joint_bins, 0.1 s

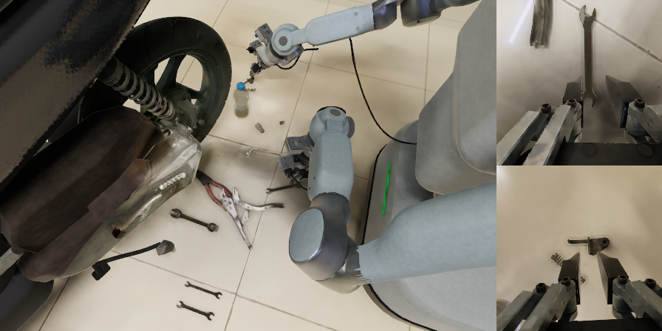R joints -41 54 -8 63 82 -23 40, 553 -423 74, 44 -25 -86, -49 -87 0, 19. L joints 27 -77 65 -83 -121 -25 -74, 291 -24 56, 18 10 -98, 51 -86 0, 23. Camera 297 408 956, 14 -43 -89, -95 -31 0

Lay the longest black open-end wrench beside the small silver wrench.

128 128 128 128 128 128 128 48 128 128 129 128 127 127 128 60
